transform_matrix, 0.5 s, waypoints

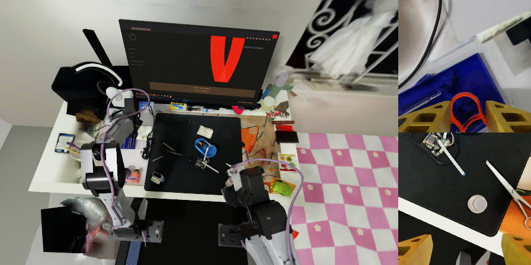R 169 -156 161, 43 20 -88, 42 -91 0, 57. L 435 327 40, 26 41 -87, 90 -43 6, 28. Camera 46 -19 901, 41 1 -91, 5 -100 2
right matrix: 0.801 0.419 0.428 0.169 0.371 -0.908 0.195 -0.156 0.470 0.002 -0.883 0.161; gripper: 0.057
left matrix: 0.349 0.901 0.256 0.435 0.805 -0.429 0.411 0.327 0.480 0.063 -0.875 0.040; gripper: 0.028

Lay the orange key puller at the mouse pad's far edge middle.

left matrix: 0.302 0.926 0.229 0.411 0.815 -0.375 0.441 0.293 0.494 0.054 -0.868 0.052; gripper: 0.005
